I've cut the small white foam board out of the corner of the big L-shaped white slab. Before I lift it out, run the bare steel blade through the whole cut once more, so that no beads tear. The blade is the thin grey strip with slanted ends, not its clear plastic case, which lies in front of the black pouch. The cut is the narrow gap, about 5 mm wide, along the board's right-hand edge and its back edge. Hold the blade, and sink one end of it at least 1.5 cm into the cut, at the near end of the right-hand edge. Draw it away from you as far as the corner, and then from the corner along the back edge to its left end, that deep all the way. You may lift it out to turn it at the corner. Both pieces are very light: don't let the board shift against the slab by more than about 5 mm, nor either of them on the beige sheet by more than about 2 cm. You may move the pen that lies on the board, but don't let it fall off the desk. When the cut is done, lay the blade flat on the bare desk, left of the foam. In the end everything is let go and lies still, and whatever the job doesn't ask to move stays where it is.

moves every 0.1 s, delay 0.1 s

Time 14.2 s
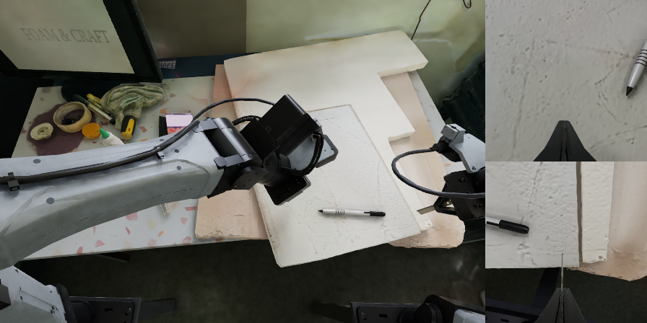C563 R587611281495600503598504521001 L525619302548585522547497412000

R510521488496494494499 L499521504502491502500
R505516490496497497499 L499524500501495501500
R504510492497498498499 L495529494499497503500
R503507492497498499499 L491535490497498506500
R502506492497499499499 L490534489497499506500
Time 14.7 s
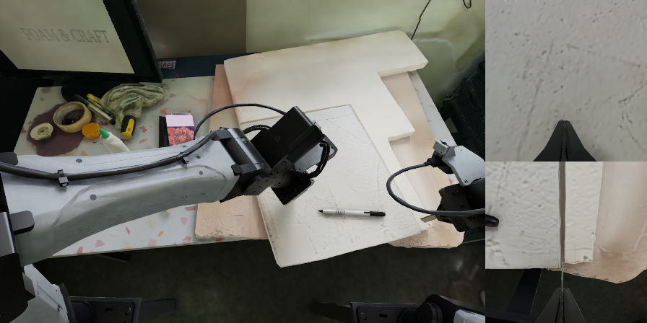C563 R588615281498600502597501525001 L526625305546584528553499415000

R502505492497499499499 L491529489497499505500
R502505492497499499499 L491524489497499505500
R502505493 L492520490498499504500
R501504494 L493517491498499504500
R501502496 L493515491498499503500
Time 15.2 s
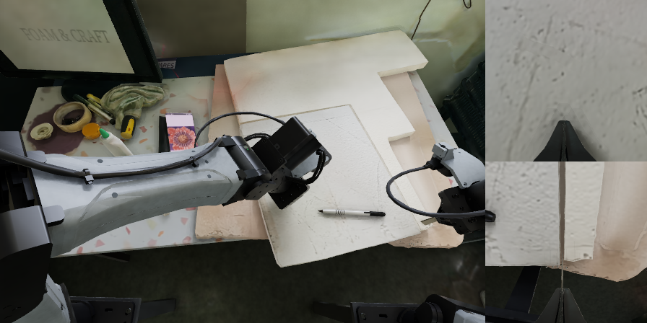C563 R589616279499600500597501525001 L525628304545585527553499415000

R500501498 L493514491498499503500
L493514491498499503500
L493514491498500503500
L494512491499500503500
L494512492498500503500
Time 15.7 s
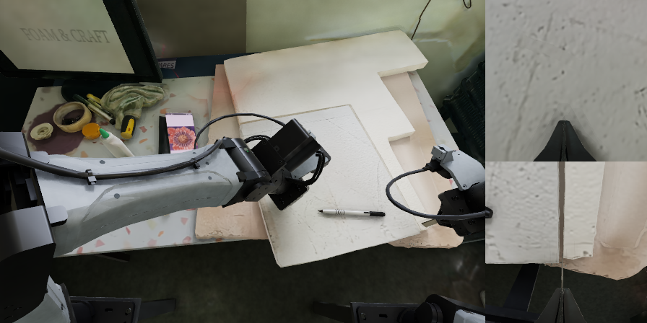C563 R589616279499600500597501526001 L525629304545585528554499416000

L494512492498500503500
L494511493497500503500
L494511493497501503500
L494510493497501503500
L495510493497501503500
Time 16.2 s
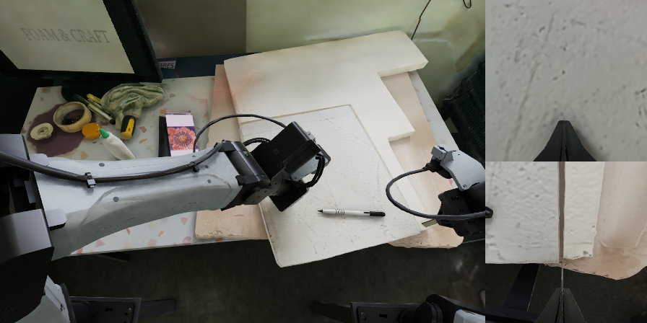C563 R589617279499600499597501526001 L525629304545585529555500416000

L495510494497501503500
L495510494497501503500
L495510494497501503500
L495510494497501503500
L495510494497501503500
L495510494497501503500
L495509494497501503500
L495510494497501503500
L495510494497501503500
R500501499 L495510494497501503500
R500501499500501500499 L495510494497501503500
R500502499 L495510494497501503500
R500503500 L495510494497501503500
R500505501 L495510494497501503500
R501507502 L495510494497501503500
R501508502 L495510494497501503500
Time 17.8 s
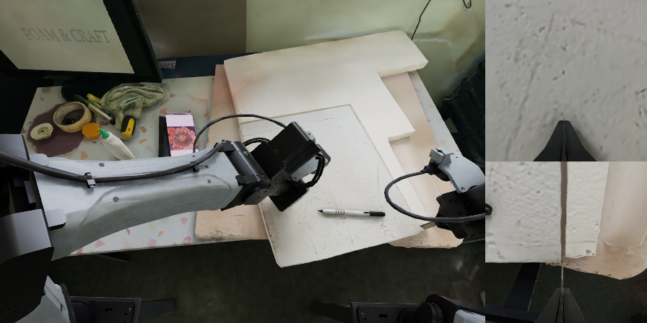C563 R589618278499600499597501526001 L525629304545585529555500416000

R501509501 L495510494497501503500
R501508501 L495510494497501503500
R501508500 L496509494498501503500
R501508500 L496509495498501503500
R501507500 L496508495498501502500
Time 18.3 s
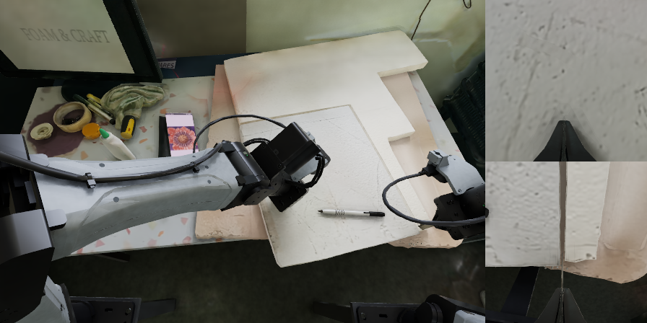C563 R589619278500600500597500526001 L525629304544585529555500416000

R501507500 L496508495498501502500
R501507501 L496509495498501503500
R501507501 L496508495498501503500
R501507500 L496508495498501502500
R501507501 L497508495498501502500
R501507500 L496508495498501503500
R501507500 L496508495498501502500
R501507501 L496508495498501502500
R501507500 L496508495498501503500
R501507500 L496508495498501502500
R501507500 L497508495498501502500
R500503500 L496508495498501502500
R500498499 L496508495498501502500
R500492500 L496508495498501502500
R501486501 L496509495498501503500
R502482503 L496509495498501503500
R504479509 L497509495498501502500
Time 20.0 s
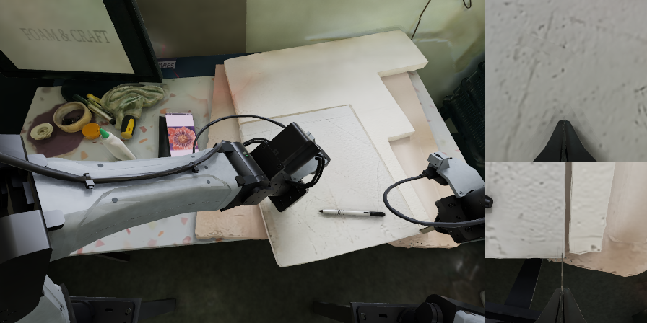C563 R588617276499600497597502526001 L525629304544585529555500416000

R505487511503501499499 L497509495498501503500
R505495511503501499499 L496509495498501503500
R504500509 L497509495498501502500
R503503507 L497509495498501503500
R503505506 L496509495498501503500
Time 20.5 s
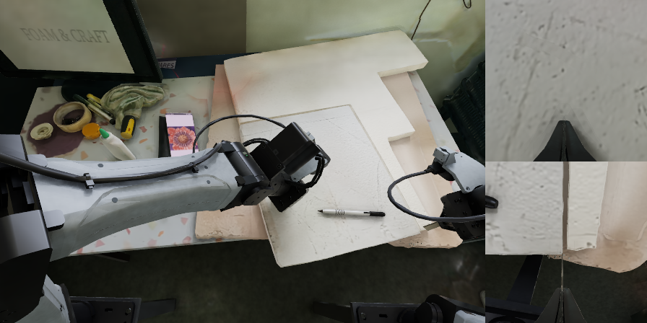C563 R589615278499600499597501526001 L525629304544585529555500416000

R502506504 L497509496498501502500
R501506501 L497509495498501503500
R501504501 L496509495498501503500
R501503502 L497509495498501502500
R502503502 L497509495498501503500
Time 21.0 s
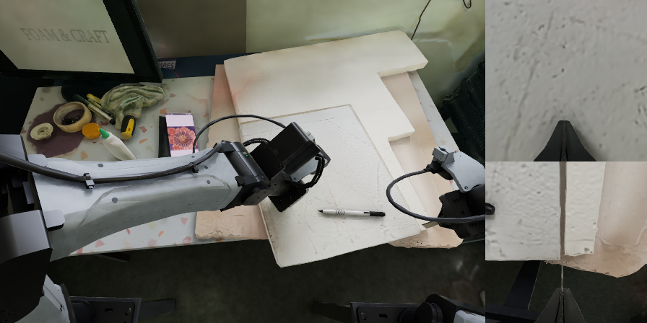C563 R589616278500600500597500526001 L525629304544585529555500416000

R502503502 L496509495498501503500
R501502502 L497509496498501502500
L497509495498501502500
L496509495498501503500
L496509495498501503500
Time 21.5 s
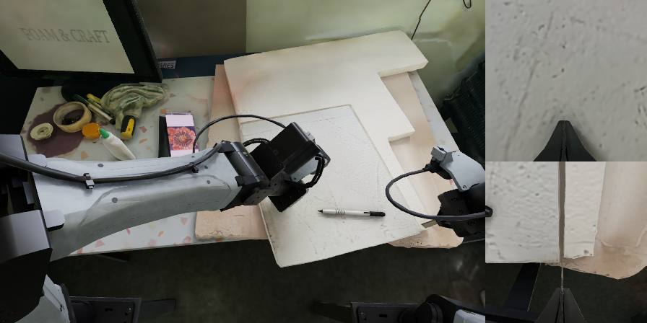C563 R589617279499600499597501525001 L525629304544585529555500416000

L497509495498501502500
L497509496498501503500
L496509495498501503500
L497509495498501503500
R501501501 L497509495498501503500
R501501502501499500499 L497509496498501502500
R501503502 L497509496498501502500
R500504501 L496509495498501503500
R499506499 L496509495498501503500
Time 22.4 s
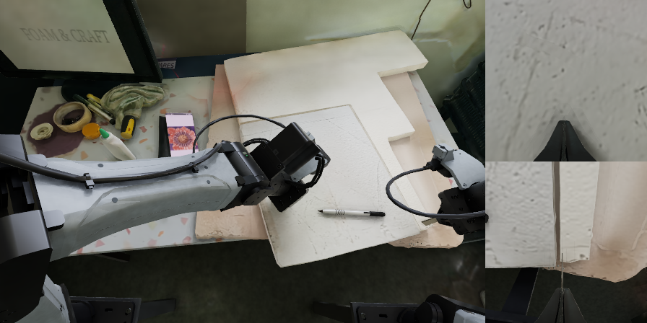C563 R590617280500600501597500524001 L525629304544585529555500416000

R499507497 L497509495498501503500
R499508497500499500499 L497509495498501503500
R499508497 L497509496498501502500
R499507497 L497509496498501502500
R499508496 L496509495498501503500
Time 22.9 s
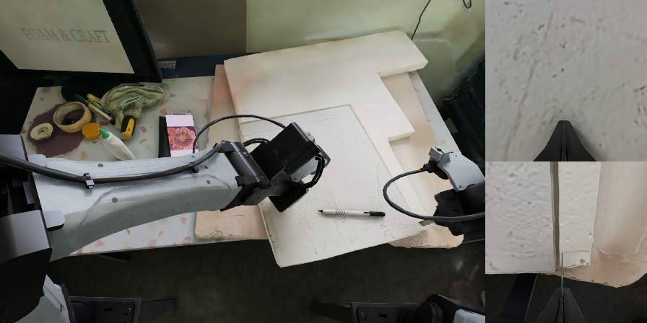C563 R589619280500600501597500524001 L525629304544585529555500416000

R499507496 L497509495498501503500
R499507496 L497509496498501502500
R499507497 L497508496498501502500
R499507497 L497509496498501502500
R499507497 L497509496498501502500
R499507496 L497509496498501502500
R499507497 L497509496498501502500
R499507497 L497509496498501502500
R499507497 L497509496498501503500
R499507497 L497509496498501502500
R499507497 L497508496498501502500
R499507497 L497509496498501502500
R499507497 L497509496498501502500
R500500500500500500499 L497509496498501502500
R501493503502500499499 L497509496498501502500
R500490500500500500499 L497509496498501502500
R499487497498500500499 L497509496498501502500
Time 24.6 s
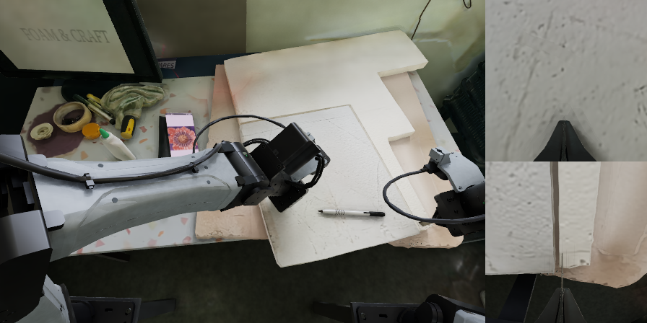C563 R589619280500600502597499524001 L525629304544585529555500416000

R502486496505500498499 L497509496498501503500
R506485496513499496499 L497509496498501503500
R505489490515499495499 L497509496498501502500
R502498484512497495499 L497509496498501502500
R499503490506496497499 L497509496498501502500
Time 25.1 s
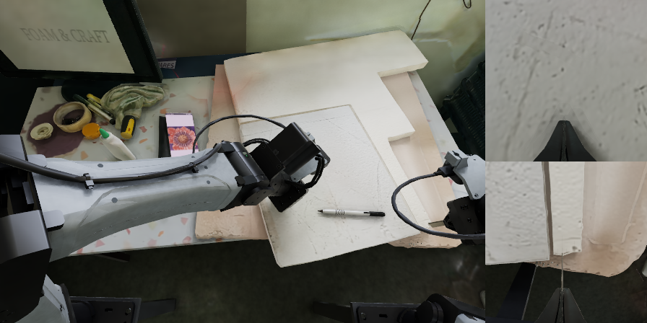C563 R591615276504599514597493521001 L525629304544585529555500416000

R497502498502496499499 L497509496498501502500
R496501505500497500499 L497509496498501503500
R495501507499497500499 L497509496498501503500
R495500508 L497509496498501502500
R496499508 L497509496498501502500
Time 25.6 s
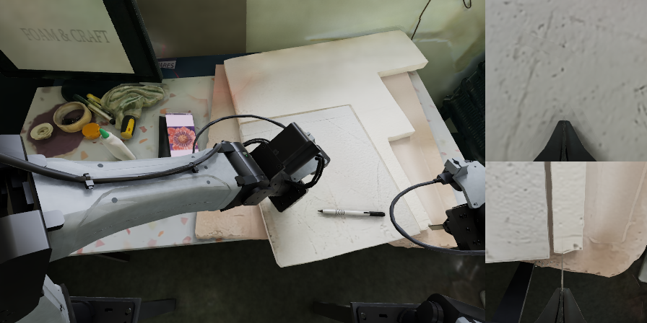C563 R590617276504599514597493523001 L525629304544585529555500416000

R497497507 L497509496498501502500
R498496506 L497509496498501503500
R498495505 L497509496498501503500
R498495505 L497509496498501502500
R498495505 L497509496498501502500
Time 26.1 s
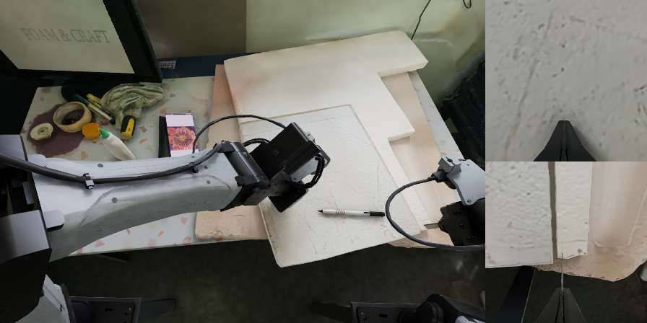C563 R590617277504599513597493523001 L525629304544585529555500416000

R499495505 L497509496498501502500
R500495504 L497509496498501503500
R500495504 L497509496498501503500
R500496503 L497509496498501502500
R500498502 L497509496498501502500
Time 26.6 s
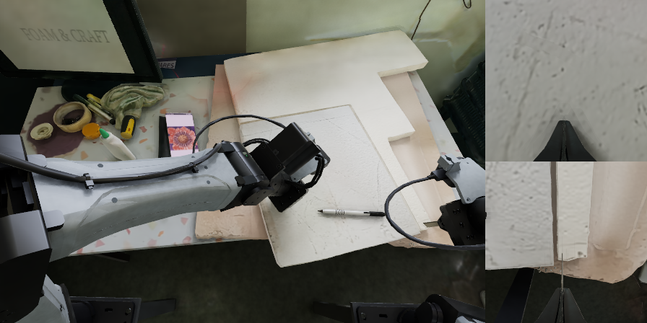C563 R589616278504599515597492524001 L525629304544585529555500416000

L497509496498501503500
L497509496498501502500
L497509496498501502500
L497509496498501502500
L497509496498501503500
R499501500499500501499 L497509496498501503500
R498502500 L497509496498501502500
R498504500497500502499 L497509496498501502500
R499506499496500502499 L497509496498501502500
R499507499495500502499 L497509496498501503500
R500506498496500502499 L497509496498501503500
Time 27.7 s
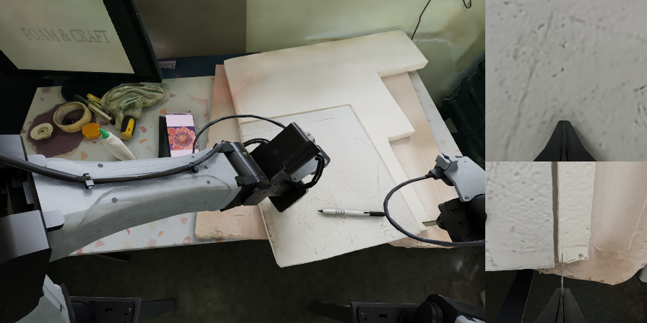C563 R589618278503599512597494525001 L525629304544585529555500416000

R500506498496500501499 L497509496498501502500
R500506498496500501499 L497509496498501502500
R500507499496500502499 L497509496498501503500
R500507500496500502499 L497509496498501502500
R500507500496500501499 L497509496498501502500
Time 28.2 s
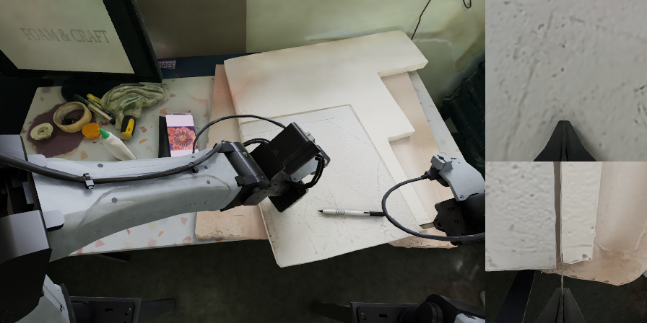C563 R589620278502600507597496525001 L525629304544585529555500416000

R500507500496500501499 L497509496498501503500
R500504500 L497509496498501503500
R500503499 L497509496498501502500
L497509496498501502500
L497509496498501502500
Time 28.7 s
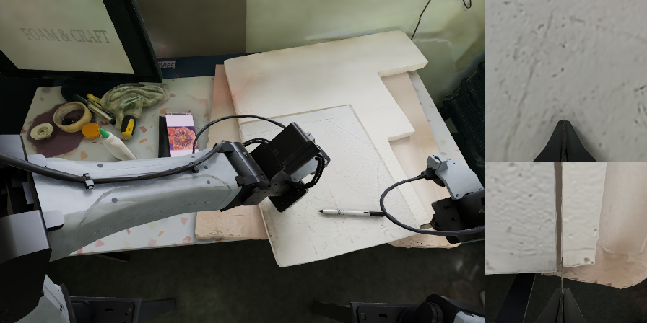C563 R589621278501600504597498525001 L525629304544585529555500416000

L497509496498501502500
L497509496498501503500
L497509496498501503500
L497509496498501502500
L497509496498501502500
L497509496498501502500
L497509496498501503500
L497509496498501503500
L497509496498501502500
R500503500499500501499 L497509496498501502500
R500506500497500501499 L497509496498501503500
R500508500497500501499 L497509496498501502500
R500508501497500501499 L497509496498501502500
R500505500 L497509496498501503500
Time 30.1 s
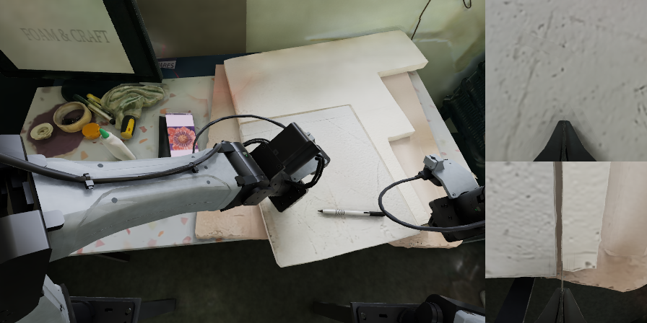C563 R589623279500600501597499525001 L525629304544585529555500416000

R500503500 L497509496498501503500
R497501504 L497509496498501502500
R495500507499498500499 L497509496498501502500
R494499513 L497509496498501502500
R495497518 L497509496498501503500
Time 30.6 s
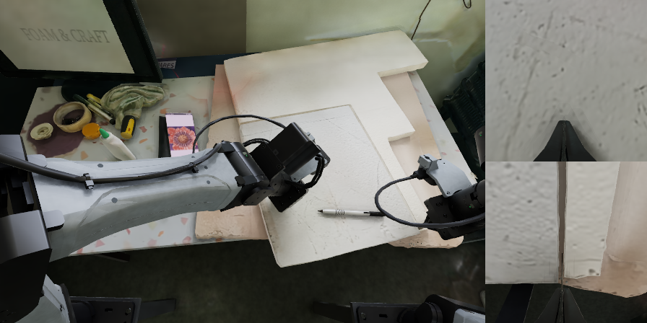C563 R588624280500600498596500527001 L525629304544585529555500416000

R494497521 L497509496498501503500
R494497523 L497509496498501502500
R493497526 L497509496498501502500
R492498528 L497509496498501502500
R491498530 L497509496498501502500
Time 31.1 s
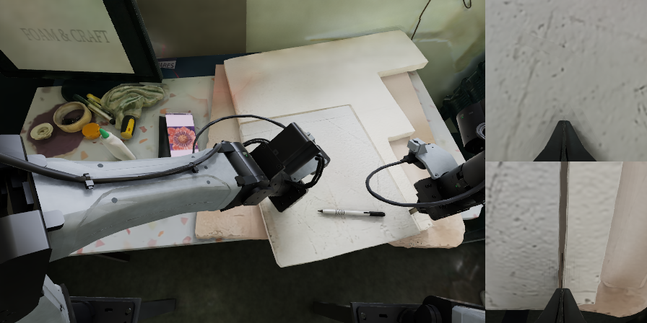C563 R586624289501600498596500528001 L525629304544585529555500416000

R490498531 L497509496498501503500
R490498533 L497509496498501503500
R489498535 L497509496498501502500
R489499534 L497509496498501502500
R489499533 L497509496498501502500
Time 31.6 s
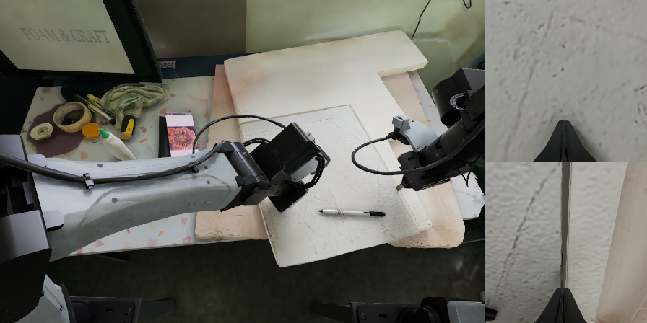C563 R582624303501600498596500528001 L525629304544585529555500416000

R489499533 L497509496498501502500
R489499533 L497509496498501502500
R489500533 L497509496498501503500
R488500532 L497509496498501503500
R488500531 L497509496498501502500
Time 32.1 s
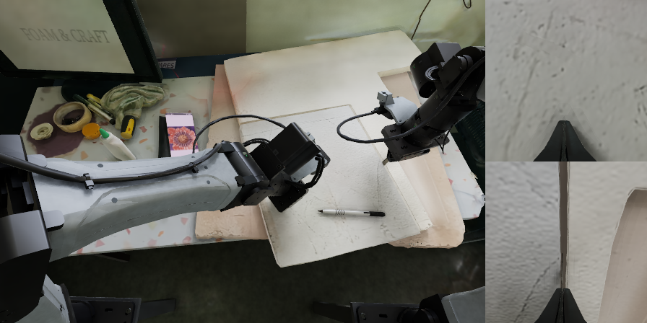C563 R579624318501600501596499528001 L525629304544585529555500416000

R488500530 L497509496498501502500
R489500530 L497509496498501502500
R489501529 L497509496498501502500
R489501528 L497509496498501503500
R489501528499501501499 L497509496498501502500
